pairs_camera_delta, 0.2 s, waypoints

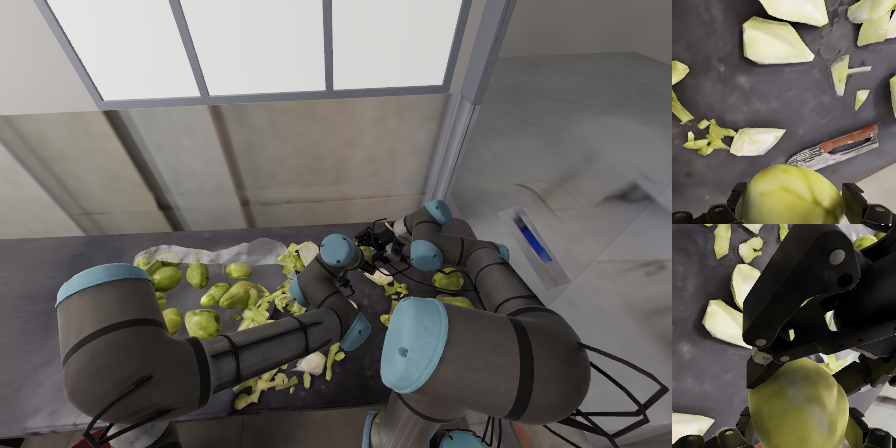R 88 101 980, -61 43 66, -73 -62 -27, 74. L 75 124 966, 24 21 95, -82 -49 31, 78. Camera 974, -1 -70 -71

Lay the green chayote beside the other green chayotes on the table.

R: position x=+0 y=+1 z=+1 rotation rx=-0.4 ry=+0.0 rz=+0.0 grip=-40 | L: position x=+0 y=+0 z=+0 rotation rx=+0.0 ry=+0.1 rz=+0.0 grip=-40
